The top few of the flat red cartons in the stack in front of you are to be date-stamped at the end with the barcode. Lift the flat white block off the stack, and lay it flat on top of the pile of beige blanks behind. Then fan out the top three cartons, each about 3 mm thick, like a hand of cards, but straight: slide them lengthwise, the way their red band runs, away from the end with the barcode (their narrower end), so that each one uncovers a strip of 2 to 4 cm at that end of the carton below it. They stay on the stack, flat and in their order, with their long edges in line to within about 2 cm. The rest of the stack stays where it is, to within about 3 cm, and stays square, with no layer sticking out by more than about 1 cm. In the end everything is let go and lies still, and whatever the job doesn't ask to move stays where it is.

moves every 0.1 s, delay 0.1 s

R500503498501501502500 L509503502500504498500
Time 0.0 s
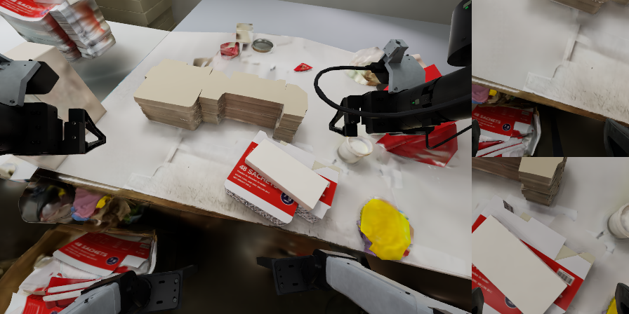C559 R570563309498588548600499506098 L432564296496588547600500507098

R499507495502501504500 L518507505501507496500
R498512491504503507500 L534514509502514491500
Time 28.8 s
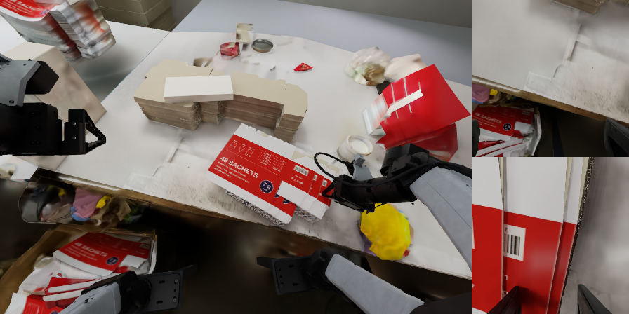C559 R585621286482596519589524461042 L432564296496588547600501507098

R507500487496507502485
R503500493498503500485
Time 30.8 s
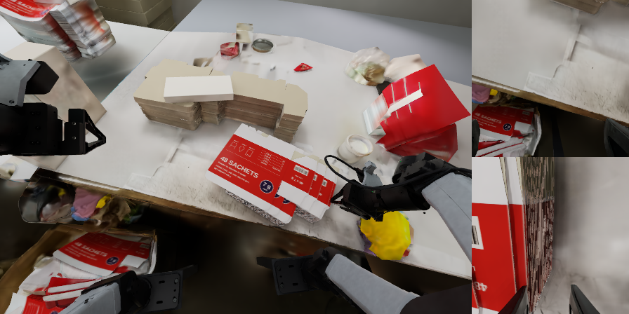C559 R587621283482597517586524455032 L432564296496588547600501507098

hold
R496499505501496499500
R491499510502493498500
R485499514503489498500
R483499516504487498500
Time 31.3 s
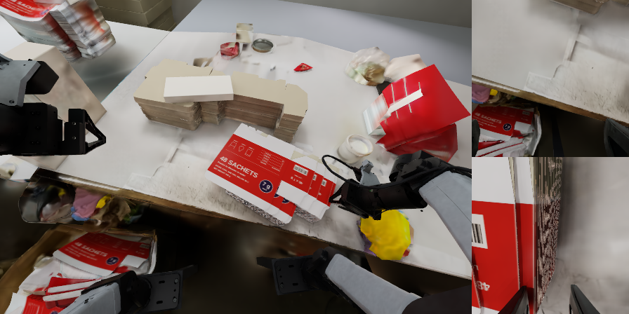C559 R584622285482597516589524460032 L432564296496588547600501507098

R487499513504491498500
R492499510503494499500
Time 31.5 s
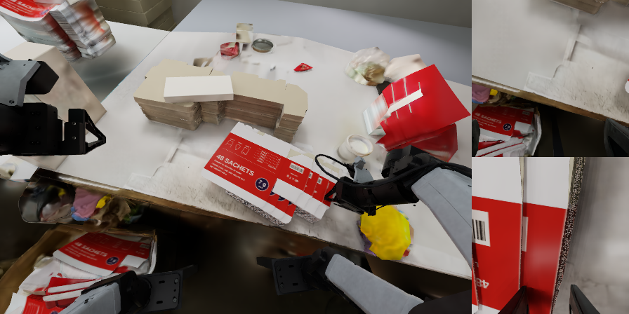C559 R582621287481597516591523466032 L432564296496588547600501507098

R499496506503497499500
R502493503
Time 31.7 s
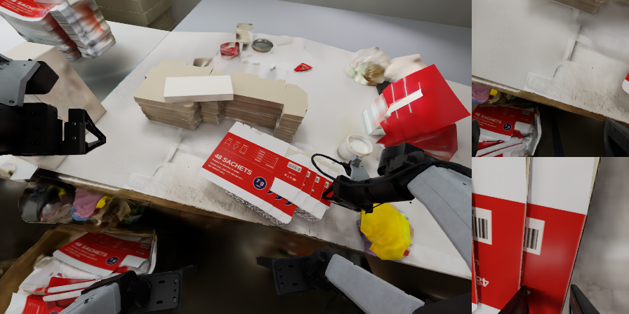C559 R581621287481597516592523467032 L432564296496588547600501507098

R505478501
R507464500
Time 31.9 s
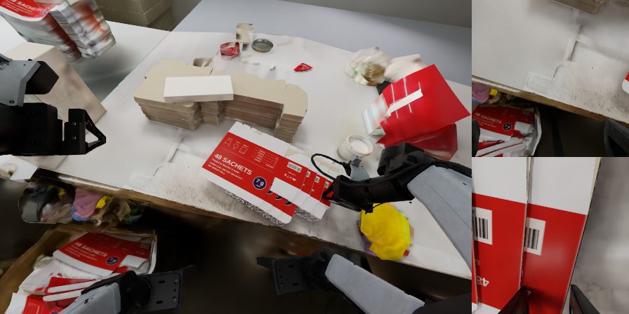C559 R582620287481597516592523468032 L432564296496588547600501507098

R506447499502499500524
R502438496501498500524
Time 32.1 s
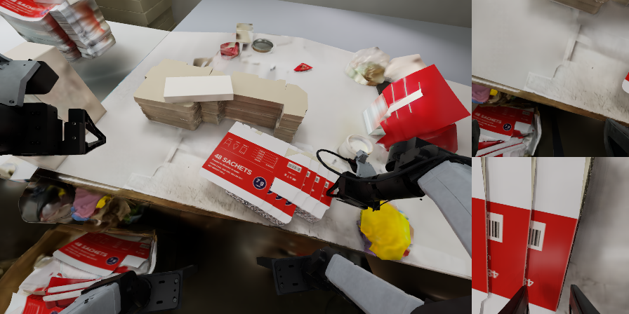C559 R584613289483597518592522467044 L432564296496588547600501507098

R496443493500498501540
R493452490498498502529
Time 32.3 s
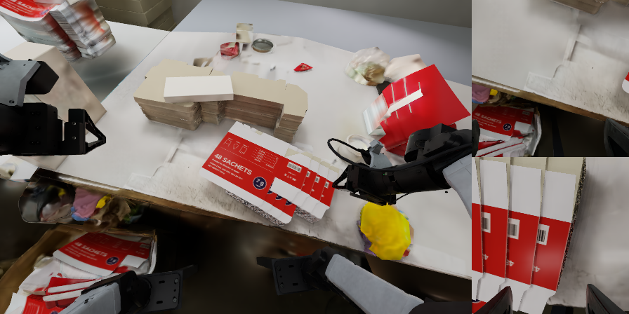C559 R586602290485597521592521468069 L432564296496588547600501507098

R491470488497498503528
R492481489497498503514
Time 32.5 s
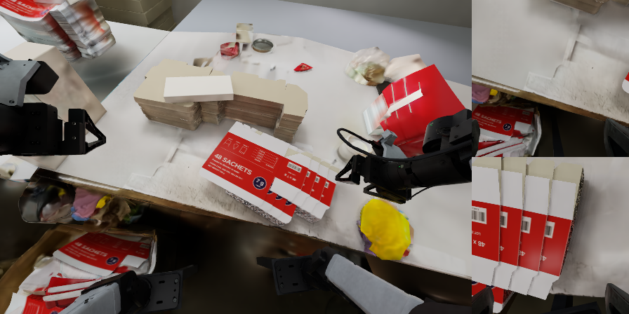C559 R585596289484597520592522468090 L432564296496588547600501507098

R494491492497499503507
R496495495499499502500
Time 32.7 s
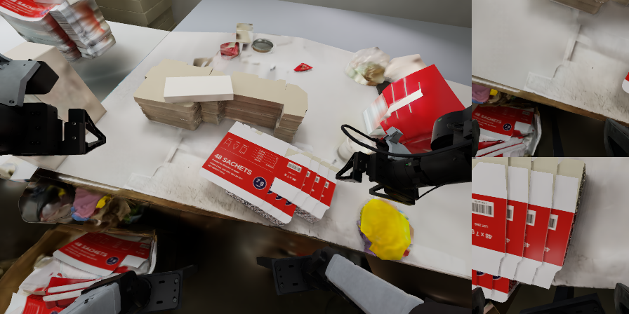C559 R584594288483597518592522468097 L432564296496588547600501507098

R498497498
R499498499
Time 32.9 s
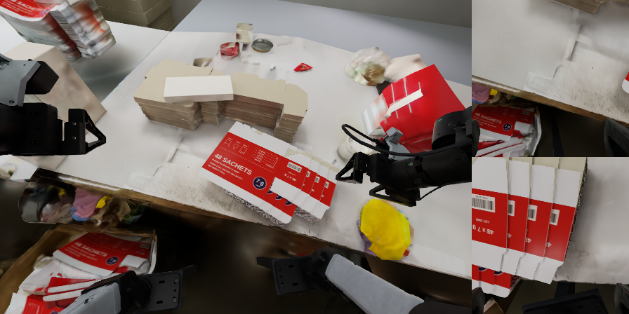C559 R584594287482597517592523468097 L432564296496588547600501507098

R499498500
R500498500
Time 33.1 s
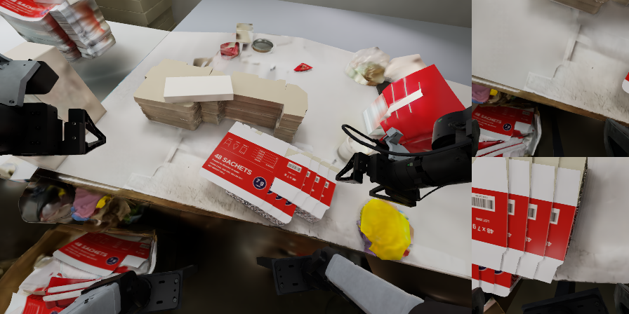C559 R584594287482597517592523468097 L432564296496588547600501507098

R499498500
R499498501
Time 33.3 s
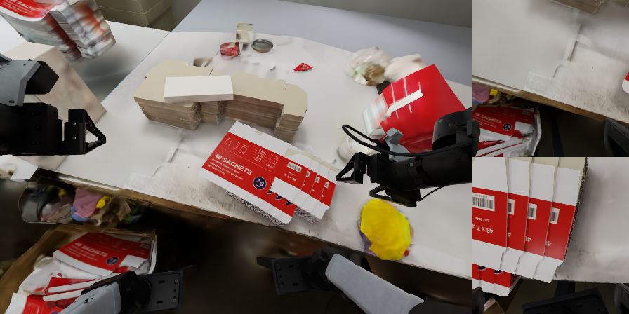C559 R584594287482597517592523468097 L432564296496588547600501507098

R499498501
R499498501
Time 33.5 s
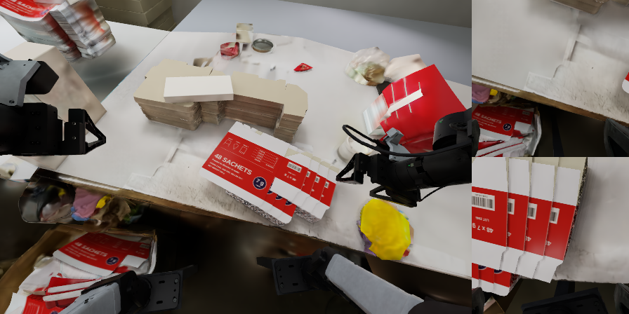C559 R584594287482597517592523469097 L432564296496588547600501507098

R500498501
hold
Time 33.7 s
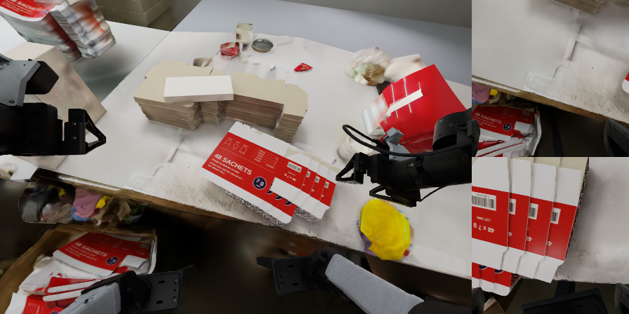C559 R584594287481597518592523469097 L432564296496588547600501507098

hold
hold
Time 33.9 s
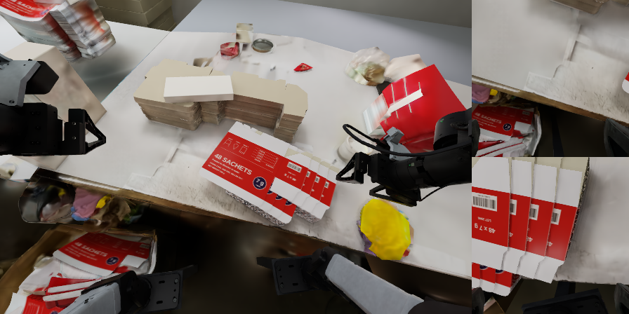C559 R584594287481597518592523469097 L432564296496588547600501507098

hold
hold
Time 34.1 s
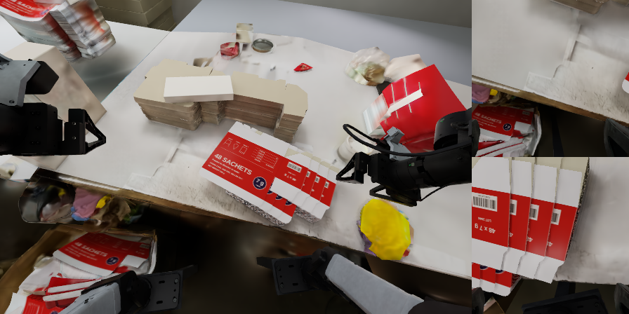C559 R584594287481597518592523469097 L432564296496588547600501507098

hold
hold
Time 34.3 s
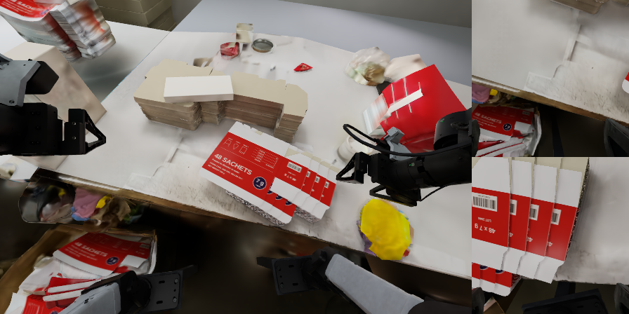C559 R584594287481597518592523469097 L432564296496588547600501507098

hold
hold
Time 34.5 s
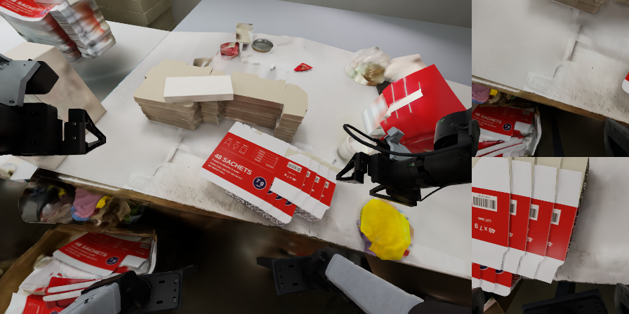C559 R584594287482597518592523469097 L432564296496588547600501507098

hold
hold
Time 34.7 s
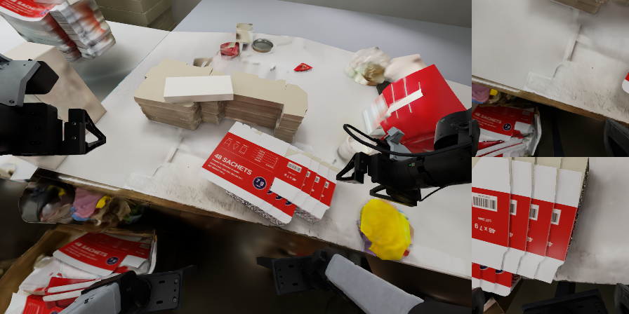C559 R584594287482597518592523469097 L432564296496588547600501507098

hold
hold
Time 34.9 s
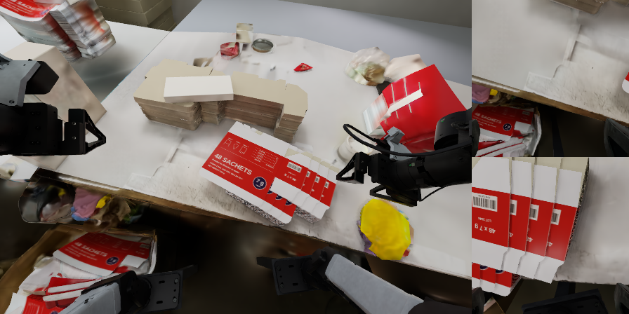C559 R584594287482597518592523469097 L432564296496588547600501507098

hold
hold
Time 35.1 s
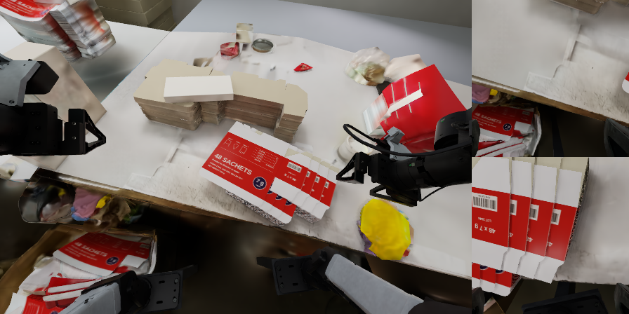C559 R584594287482597518592523469097 L432564296496588547600501507098

done
